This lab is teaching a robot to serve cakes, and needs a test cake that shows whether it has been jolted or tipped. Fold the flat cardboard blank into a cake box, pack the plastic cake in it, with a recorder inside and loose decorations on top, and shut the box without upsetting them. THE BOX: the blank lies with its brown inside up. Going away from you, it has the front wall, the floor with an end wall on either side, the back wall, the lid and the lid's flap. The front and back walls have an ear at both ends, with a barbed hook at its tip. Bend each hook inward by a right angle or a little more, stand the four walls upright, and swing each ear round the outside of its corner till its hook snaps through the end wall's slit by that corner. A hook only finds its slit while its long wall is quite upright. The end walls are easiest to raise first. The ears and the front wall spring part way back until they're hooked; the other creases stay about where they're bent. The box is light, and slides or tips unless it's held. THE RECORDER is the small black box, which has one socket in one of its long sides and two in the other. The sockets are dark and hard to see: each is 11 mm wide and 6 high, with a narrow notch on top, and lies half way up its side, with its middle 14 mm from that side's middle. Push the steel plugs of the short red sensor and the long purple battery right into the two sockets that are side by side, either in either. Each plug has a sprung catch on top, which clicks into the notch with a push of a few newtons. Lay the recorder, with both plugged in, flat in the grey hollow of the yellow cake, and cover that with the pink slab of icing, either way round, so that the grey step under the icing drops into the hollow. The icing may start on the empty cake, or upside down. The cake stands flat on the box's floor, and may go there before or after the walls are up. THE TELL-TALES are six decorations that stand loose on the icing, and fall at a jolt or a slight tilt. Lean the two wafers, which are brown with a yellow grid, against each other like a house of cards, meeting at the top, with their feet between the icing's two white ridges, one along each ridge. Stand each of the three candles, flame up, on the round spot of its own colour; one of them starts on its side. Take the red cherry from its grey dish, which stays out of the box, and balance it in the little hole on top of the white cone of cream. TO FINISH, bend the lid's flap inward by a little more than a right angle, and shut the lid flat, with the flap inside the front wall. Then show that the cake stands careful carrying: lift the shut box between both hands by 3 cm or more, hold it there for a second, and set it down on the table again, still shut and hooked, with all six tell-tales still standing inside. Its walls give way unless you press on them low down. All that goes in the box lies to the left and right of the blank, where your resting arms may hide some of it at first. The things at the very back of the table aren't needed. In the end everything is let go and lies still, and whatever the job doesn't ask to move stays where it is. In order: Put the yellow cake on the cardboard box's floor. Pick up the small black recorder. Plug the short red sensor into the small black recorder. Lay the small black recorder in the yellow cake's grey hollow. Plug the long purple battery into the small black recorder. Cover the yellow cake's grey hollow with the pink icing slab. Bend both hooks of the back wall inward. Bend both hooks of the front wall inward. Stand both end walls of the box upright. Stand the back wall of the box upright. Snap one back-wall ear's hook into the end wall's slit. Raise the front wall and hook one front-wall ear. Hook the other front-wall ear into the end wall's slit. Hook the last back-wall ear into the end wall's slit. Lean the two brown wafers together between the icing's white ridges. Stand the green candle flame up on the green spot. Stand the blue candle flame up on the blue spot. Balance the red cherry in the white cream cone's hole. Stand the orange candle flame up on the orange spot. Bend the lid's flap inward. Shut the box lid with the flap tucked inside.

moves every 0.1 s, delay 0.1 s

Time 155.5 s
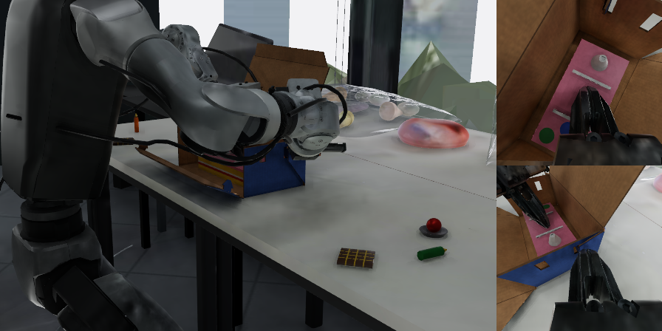C516 R520560496487546588599502514000e492535426 L498576517548583472454497411000e440533549

R508501491 L489514500502501507500
R507501491 L489514500501501506500
R507501491 L489514500501501506500
R506501491 L489514499501501506500
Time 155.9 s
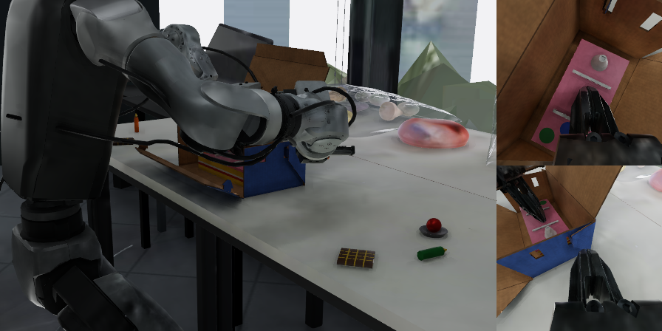C516 R522560493487546588599502513000e492535425 L498576517548583472454497411000e440533549

R506501492 L489514500502501506500
R505501492 L489514500502501506500
R505501492 L489514500502501506500
R504500494 L489514500502500507500
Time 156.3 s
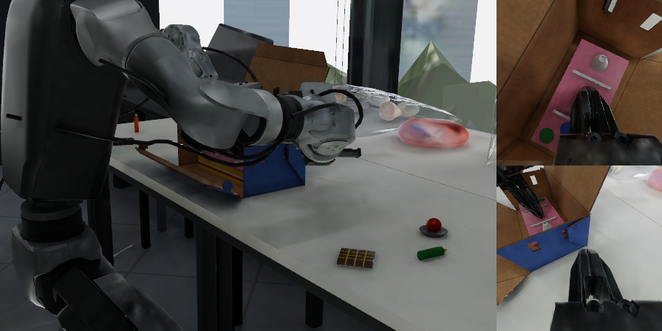C516 R524560490487546588599502513000e492534425 L498576517548583472454497411000e440533549

R503500497 L489514500502500507500
R501501498 L489514500502501506500
L489514500501501506500
L489514500501501506500
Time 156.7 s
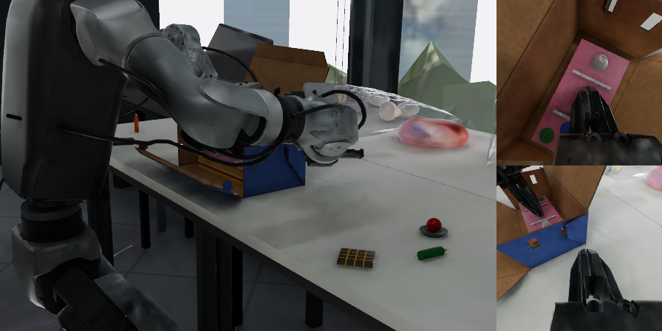C516 R525560489487546588599502513000e492534425 L498576517548584473454497411000e440533549

L489514500501501506500
L489514500501501506500
L489514500502501507500
L489514500502501507500
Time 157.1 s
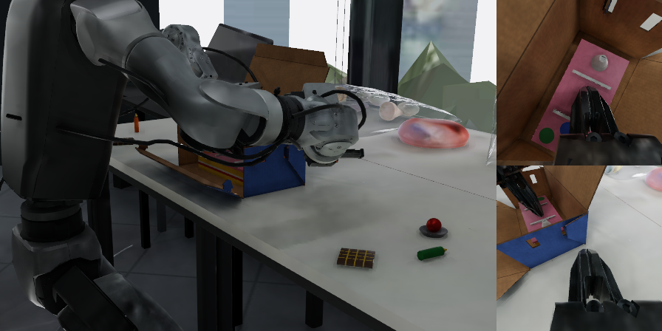C516 R525560489488546588599502513000e492534425 L498576517548583472454497411000e440533549

L489514500502501507500
L489514500501501506500
L489514500502501506500
R498502486500504500500 L489514499501501506500
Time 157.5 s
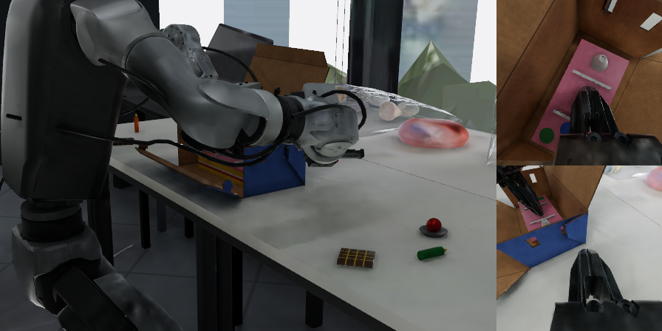C516 R525560489488546588599501513000e491534424 L498576517548583472454497411000e440533549

R497505471501506500500 L489514500502501506500
R496502474502506500500 L489514500502501506500
R492498479505505498500 L489514500502501507500
R486501476504506498500 L489514500502500507500
